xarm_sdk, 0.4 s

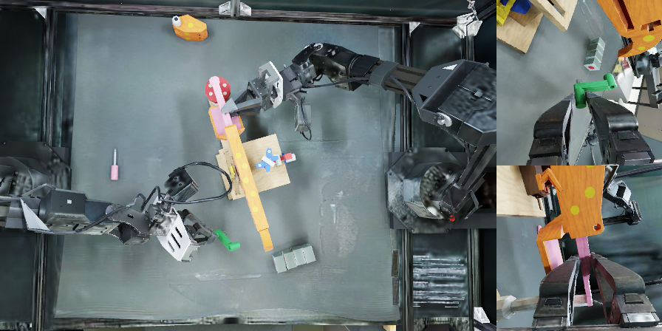R 152 12 167, -55 84 3, 14 6 99, 13. L -92 45 118, -17 -75 -64, -50 -49 71, 13. Camera 10 10 846, 5 -6 -100, 1 -100 6
right.set_servo_cartesian([152.5, 12.1, 166.6, 88.5, -8.4, -146.5])
right.set_gripper_position(174)
left.set_servo_cartesian([-92.2, 44.6, 117.9, 131.8, -16.9, -27.3])
left.set_gripper_position(169)

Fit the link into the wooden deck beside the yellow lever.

right.set_servo_cartesian([152.4, 11.9, 166.7, 88.5, -8.5, -146.5])
right.set_gripper_position(0)
left.set_servo_cartesian([-80.7, 47.1, 125.5, 114.7, -4.7, -24.1])
left.set_gripper_position(0)
